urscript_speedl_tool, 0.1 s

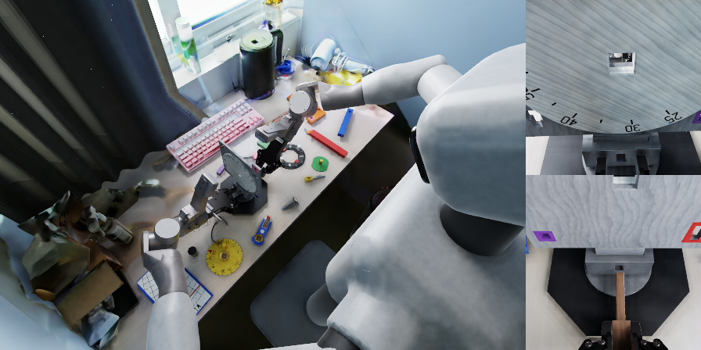R -4 758 471, -50 70 -51, -71 1 70, 16. L -80 762 394, 65 39 65, 71 0 -70, 26. Camera 798, 0 85 52, 100 0 0

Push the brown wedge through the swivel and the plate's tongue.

speedl(in_tool([0.014, 0.001, 0.013, 0.00, 0.00, 0.00]), a=5) # right
rq_move(255) # right
speedl(in_tool([0.000, 0.000, 0.000, 0.00, 0.00, 0.00]), a=5) # left
rq_move(159) # left
